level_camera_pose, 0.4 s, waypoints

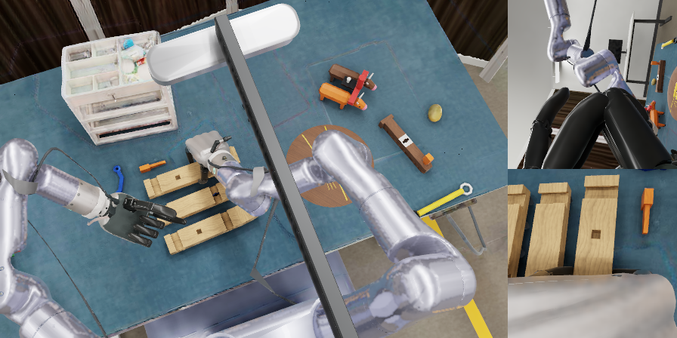R -136 1224 454, -40 85 -35, -46 15 88, 45, tips -15 93 120, -32 126 144, -31 74 86, -43 74 67, -58 71 57. L -146 1000 277, 97 -20 16, 20 98 1, 52, tips 24 89 126, 45 129 145, 34 77 77, 47 83 63, 62 81 51. Camera 1262, 0 94 35, 100 0 0
R466806364460585465454515588045t500500500i500500500m500500500r500500500l500500500 L463750319597480516520598501052t500500500i500500500m500500500r500500500l500500500

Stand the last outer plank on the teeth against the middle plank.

R465809364462585463452515586044t500499501i500501500 L463750319597480516520598501058
